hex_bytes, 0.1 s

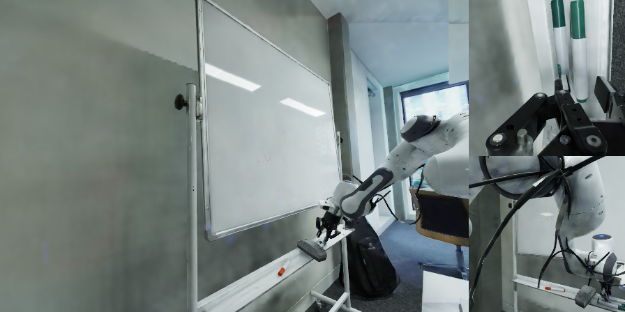R 461 367 1091, -31 89 34, 49 46 -74, 35. Camera 439, 0 -8 100, 100 3 0

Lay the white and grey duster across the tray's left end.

76481C7AA7E682D8D722D
